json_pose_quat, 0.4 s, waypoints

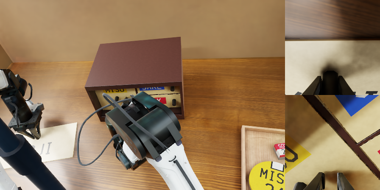R 430 59 86, 98 18 -9, 8 -75 -65, 13. L 306 398 22, -15 -5 -99, 27 -96 0, 16. Camera -116 -201 700, 66 24 -71, 18 -97 -16
{"right": {"position": [0.430, 0.059, 0.086], "rotation": [0.293, -0.711, 0.194, -0.609], "gripper": 0.013}, "left": {"position": [0.306, 0.398, 0.022], "rotation": [0.012, 0.987, 0.136, -0.079], "gripper": 0.016}}

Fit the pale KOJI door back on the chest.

{"right": {"position": [0.383, 0.043, 0.083], "rotation": [0.288, -0.752, 0.169, -0.568], "gripper": 0.012}, "left": {"position": [0.305, 0.392, 0.058], "rotation": [0.010, 0.988, 0.132, -0.077], "gripper": 0.000}}
